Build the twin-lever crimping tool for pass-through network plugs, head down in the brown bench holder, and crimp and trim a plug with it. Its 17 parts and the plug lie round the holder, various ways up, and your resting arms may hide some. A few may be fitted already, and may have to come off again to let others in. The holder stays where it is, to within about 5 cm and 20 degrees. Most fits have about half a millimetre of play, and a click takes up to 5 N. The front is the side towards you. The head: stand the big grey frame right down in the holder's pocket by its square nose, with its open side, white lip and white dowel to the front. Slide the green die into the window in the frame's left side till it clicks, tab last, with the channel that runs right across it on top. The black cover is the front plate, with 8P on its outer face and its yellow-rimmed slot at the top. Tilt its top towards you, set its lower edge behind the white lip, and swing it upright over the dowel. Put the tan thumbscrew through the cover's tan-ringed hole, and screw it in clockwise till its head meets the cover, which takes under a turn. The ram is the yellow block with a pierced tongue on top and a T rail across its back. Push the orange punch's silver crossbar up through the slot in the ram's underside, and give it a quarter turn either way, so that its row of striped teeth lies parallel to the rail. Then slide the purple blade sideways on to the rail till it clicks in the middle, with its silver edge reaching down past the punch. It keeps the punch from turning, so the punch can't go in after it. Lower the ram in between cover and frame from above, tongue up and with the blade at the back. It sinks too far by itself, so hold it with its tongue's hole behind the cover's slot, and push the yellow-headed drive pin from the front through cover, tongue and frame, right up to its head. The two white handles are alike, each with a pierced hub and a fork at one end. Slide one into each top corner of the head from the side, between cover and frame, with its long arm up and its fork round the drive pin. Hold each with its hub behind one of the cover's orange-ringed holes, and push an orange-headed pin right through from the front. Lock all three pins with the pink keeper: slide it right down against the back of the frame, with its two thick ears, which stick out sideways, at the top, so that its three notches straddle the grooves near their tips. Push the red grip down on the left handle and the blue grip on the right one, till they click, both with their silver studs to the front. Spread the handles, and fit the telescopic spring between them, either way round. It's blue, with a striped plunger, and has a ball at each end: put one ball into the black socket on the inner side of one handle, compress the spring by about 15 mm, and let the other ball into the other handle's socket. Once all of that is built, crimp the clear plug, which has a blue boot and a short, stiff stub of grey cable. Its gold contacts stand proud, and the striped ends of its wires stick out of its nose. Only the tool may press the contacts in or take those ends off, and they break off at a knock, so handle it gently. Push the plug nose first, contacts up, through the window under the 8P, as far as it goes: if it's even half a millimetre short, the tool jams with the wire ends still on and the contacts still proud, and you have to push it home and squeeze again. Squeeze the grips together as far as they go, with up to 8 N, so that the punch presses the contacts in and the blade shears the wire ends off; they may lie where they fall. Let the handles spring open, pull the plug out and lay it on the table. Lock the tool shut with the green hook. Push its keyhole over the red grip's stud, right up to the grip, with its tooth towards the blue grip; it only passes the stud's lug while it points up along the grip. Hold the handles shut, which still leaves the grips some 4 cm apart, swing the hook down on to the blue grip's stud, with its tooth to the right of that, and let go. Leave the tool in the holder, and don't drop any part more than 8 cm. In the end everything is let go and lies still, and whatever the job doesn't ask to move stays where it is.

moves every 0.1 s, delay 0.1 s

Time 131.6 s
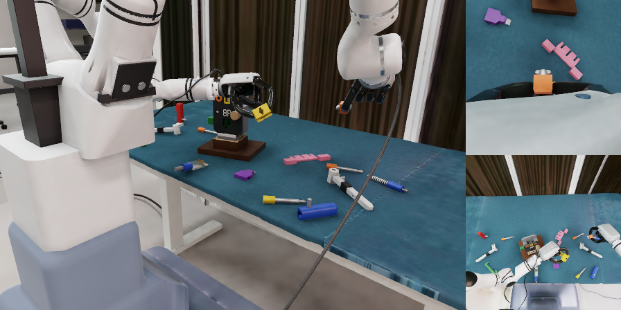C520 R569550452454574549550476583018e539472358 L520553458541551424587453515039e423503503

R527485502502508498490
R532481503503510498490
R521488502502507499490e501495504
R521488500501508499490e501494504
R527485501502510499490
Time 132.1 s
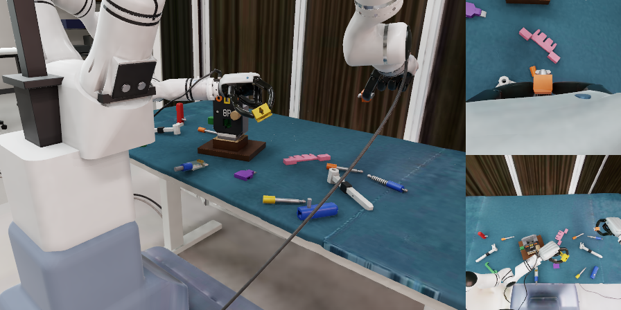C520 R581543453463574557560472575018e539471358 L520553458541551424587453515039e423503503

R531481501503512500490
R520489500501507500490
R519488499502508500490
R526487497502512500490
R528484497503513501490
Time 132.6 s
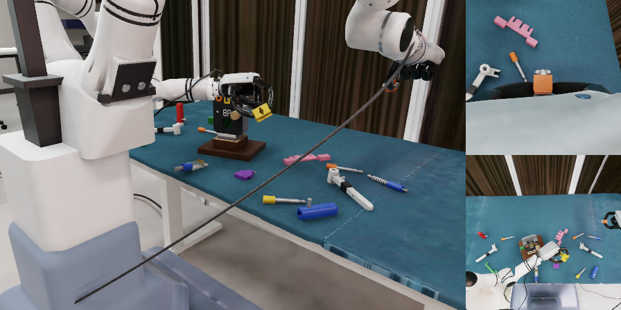C520 R595537451475573564571469563018e539468359 L520553458541551424587453515039e423503503

R527484497502513501490
R529485496502514500490
R525486497502512500490
R525489492501514502490
R528488487501518503490
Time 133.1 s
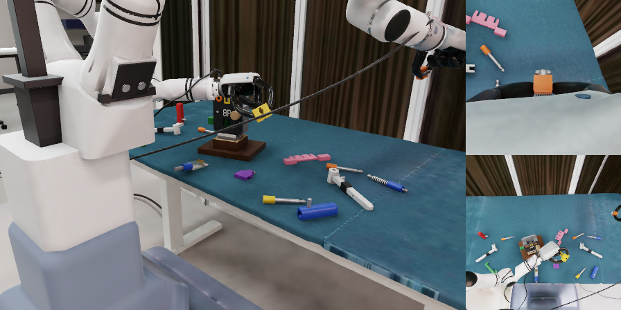C520 R609530449491571569584468544018e539464364 L520553458541551424587453515039e423503503

R524490484501519505490
R517495483500518507490
R511499481499518508490
R509499481499518508490
R503502482499517509490
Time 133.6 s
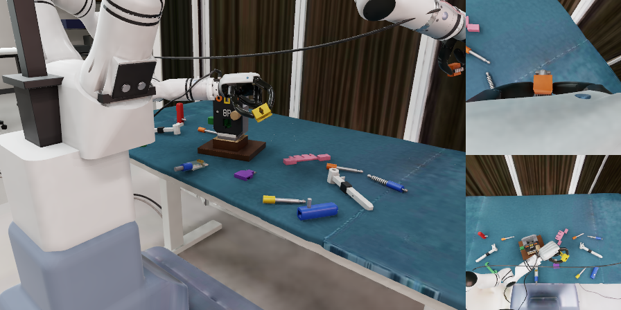C520 R619528439507573568596477514018e538456373 L520553458541551424587453515039e423503503

R499503482499516510490
R490506484499515512490
R483508485499514514490
R475511488498513515490
R471512489498512516490
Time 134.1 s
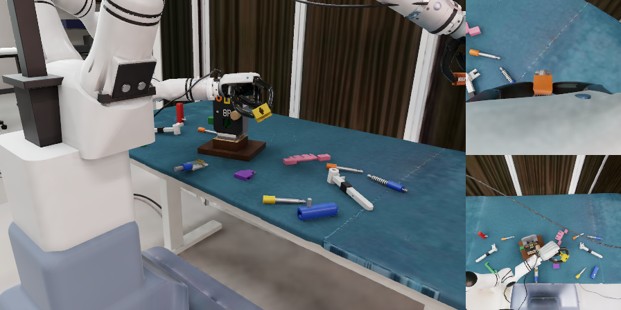C520 R615531429509578562599498488018e536448379 L520553458541551424587453515039e423503503

R468512492499511515490
R468511493499510515490
R477508497499506510490
R477506502500505509490
R470507503499504510490
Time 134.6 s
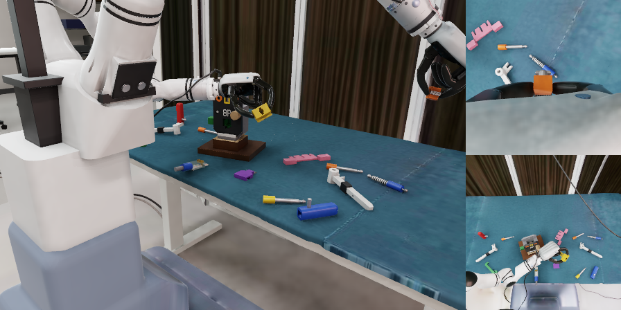C520 R601537425499581558594521472018e534445382 L520553458541551424587453515039e423503503

R465508506500504512490
R464508506500502511490
R465507508500502510490
R464507508499501510490
R476505506500501507490
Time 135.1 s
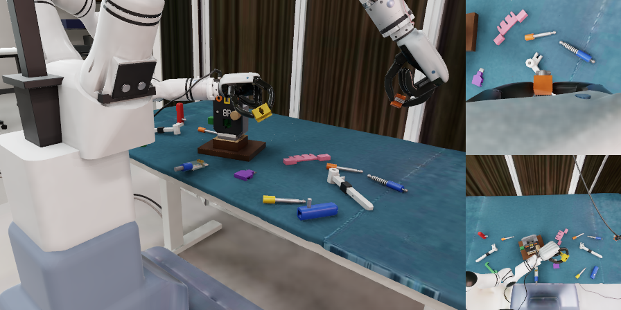C520 R584541427487581558587537467018e533443384 L520553458541551424587453515039e423503503

R474506506500501508490
R469507506499501509490
R463508509499501510490
R474505506500500507490
R474505506500500508490
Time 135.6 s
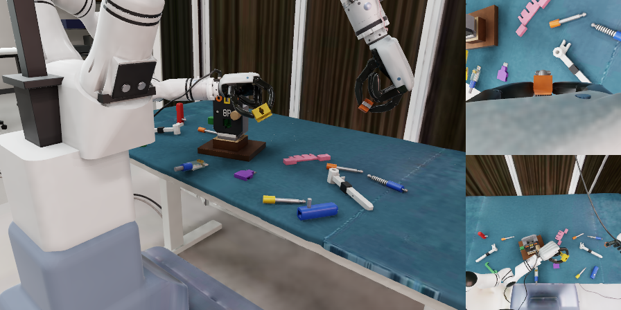C520 R570544430477578558580549465018e533444386 L520553458541551424587453515039e423503503

R469506506499501509490e498499508
R464507508499501510490e498500510
R475505507500500507490
R475504506500500507490
R468503507500500509490
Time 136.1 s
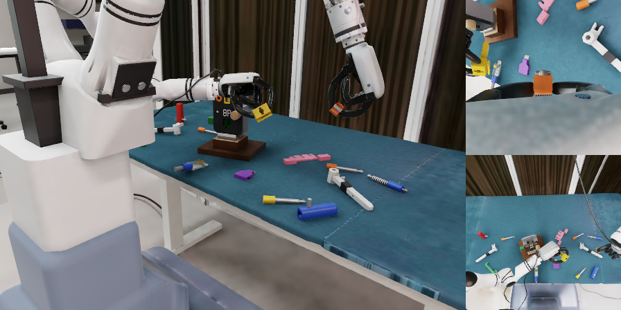C520 R557546433467575558571560463018e533444388 L520553458541551424587453515039e423503503

R462504510500500510490
R474503507500500507490
R474501507500499507490
R469500508500499508490
R463500511500499510490
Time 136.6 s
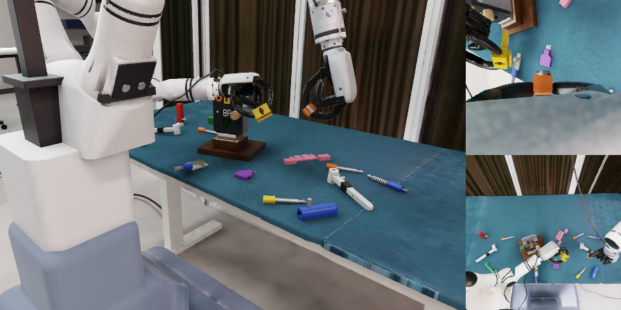C520 R542547436457569558562569463018e533445390 L520553458541551424587453515039e423503503

R474501507500499507490
R475500508501499506490
R470499509501499507490
R466499510500498509490
R474500507500499507490
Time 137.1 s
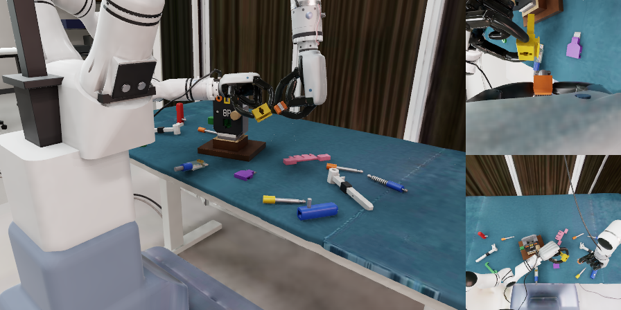C520 R527547441448562558553577465018e533446393 L520553458541551424587453515039e423503503

R481501508500499505490
R484501509500499504490
R488501508
R494502507
R498503508
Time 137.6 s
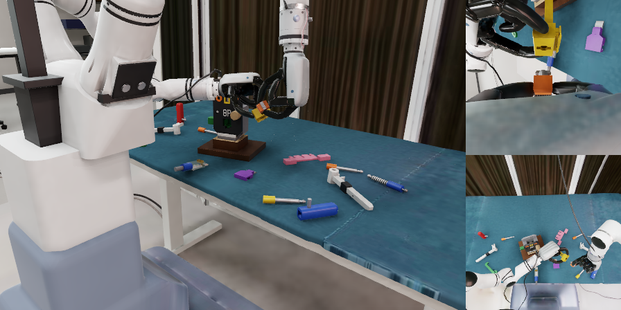C520 R520547445443558558547581465018e533449396 L520553458541551424587453515039e423503503

R499504508
R499504507
R499503507
R499503507
R499503506
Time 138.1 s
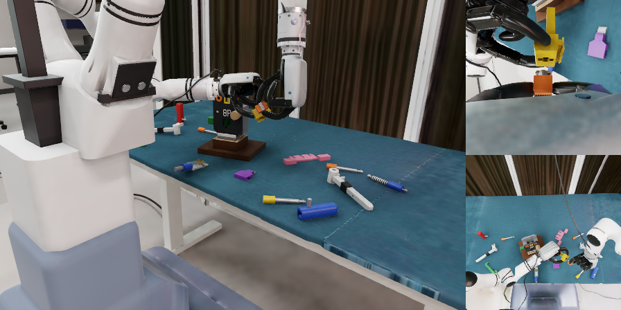C520 R519549449443558558547581465018e533451399 L520553458541551424587453515039e423503503

R499502503
hold
hold
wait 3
R501502501502500501490
R502503501504500501490
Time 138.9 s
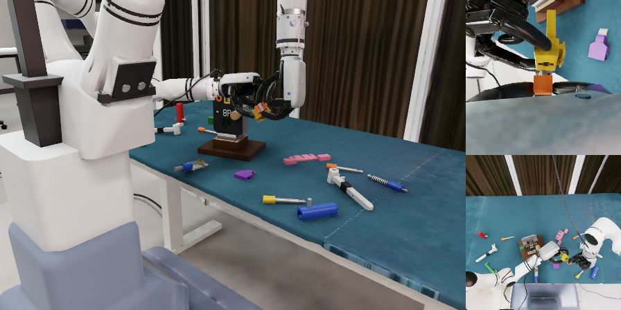C520 R519549450442558558547581466018e533451401 L520553458541551424587453515039e423503503

R502503503
R501502506
R500503507
R500503507
R500501504
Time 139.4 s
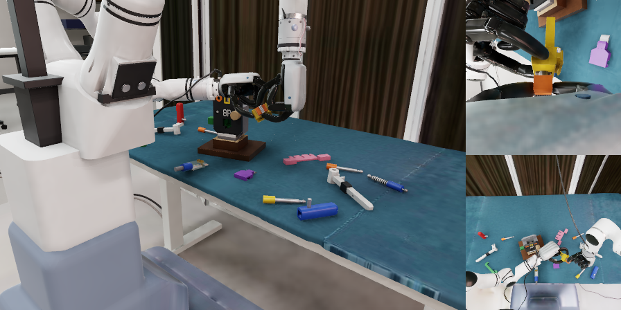C520 R520551452442556560547582468018e533453400 L520553458541551424587453515039e423503503

hold
hold
hold
R500501503
R500502506
R500502505
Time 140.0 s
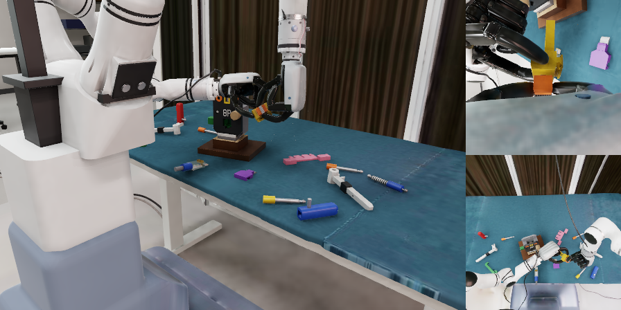C520 R520551453442556559547582468018e533453402 L520553458541551424587453515039e423502503

R500501502
hold
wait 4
R500500501500497493490 L500499500500503507490
R500500501499494487490 L500499500501506513490
R500498502500495490490 L501498500501505509490
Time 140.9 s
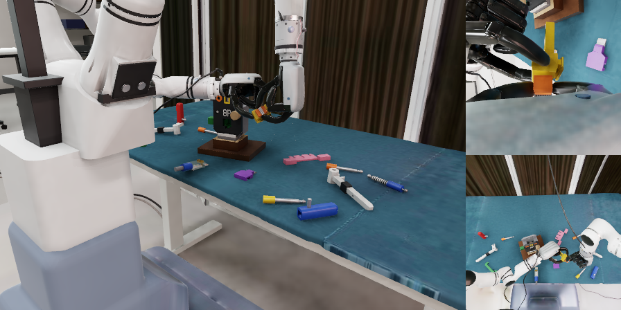C520 R520552453445560558552579468018e532453403 L520554459535554423590459513039e423500504

R501499502501498497490 L501498500501502503490
R500499500
hold
hold
hold
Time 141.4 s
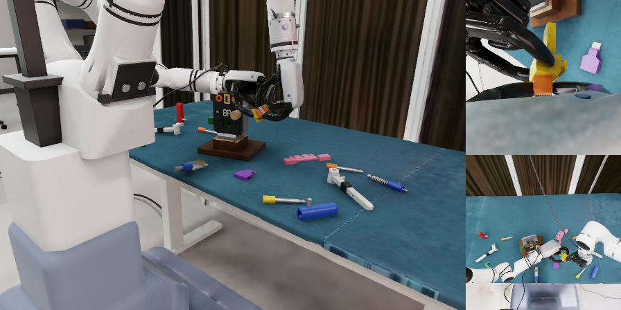C520 R520552454446563556557576470018e530450405 L520553459530556423593464509039e426493506

R500500500499497493490 L500499499500503507490
R500500500499494486490 L500499499500506514490
R500499501499491483490 L501498501502507516490
R501499501500491482490 L501498501503507516490
R501499501499491482490 L501498501503507515490
R502499501499491483490 L502498502503508515490
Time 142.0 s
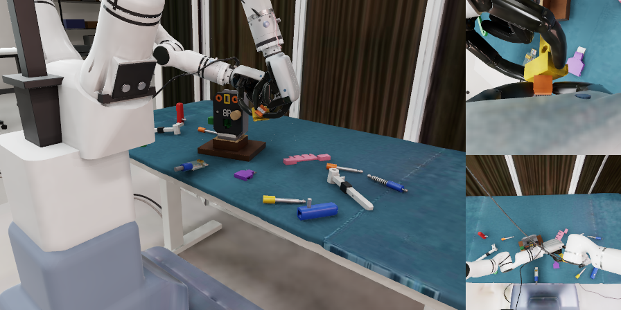C520 R519552453458575551576559475018e523446412 L520553458507560420599489500039e432479504

R502499501499491483490 L503499502503508515490
R502499501499491482490 L503499502504509514490
R502499500498491482490 L503499501504509514490
R502500499498491482490 L503499500504509514490
R501499496499494489490 L502500500504507507490
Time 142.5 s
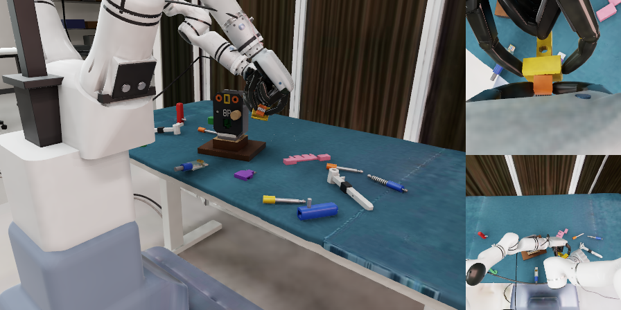C520 R520552453476586546593534485018e513445422 L520553459480558421598519489039e443468493

R500497494499497496490 L501500500503504501490
R501497496 L502500501
R502498498 L502500503
L501501504
L501501504
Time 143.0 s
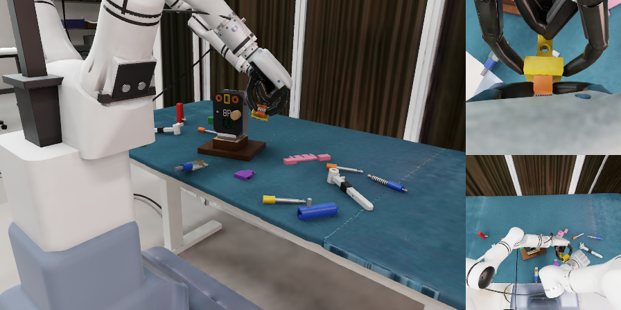C520 R520551452480587545595528488018e509446425 L520552458473559424596523484039e447469488

L501501504
L501501504
L501501503
L501501503
L501501503
L500501502
L500501502
L500502502
L500502502
L500501502
L500501502
L500502502
L500502502
R500501501 L500501502
R500502504 L500501502
R500502504 L500501502
R500501502
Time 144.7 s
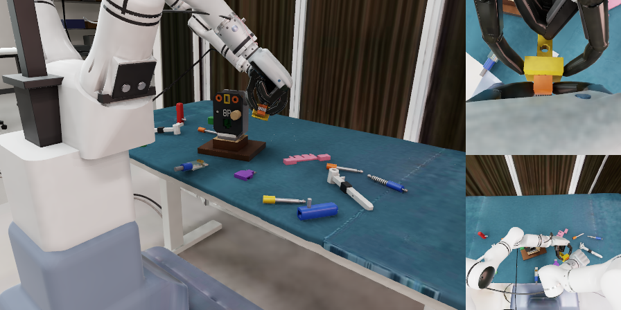C520 R520551453481587544596527488018e509446425 L521553458474559424596523485039e447469488

hold
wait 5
R500500501500500500519
R500500501500500500519
R500500501500500500514
R500500502500500500505 L500498496
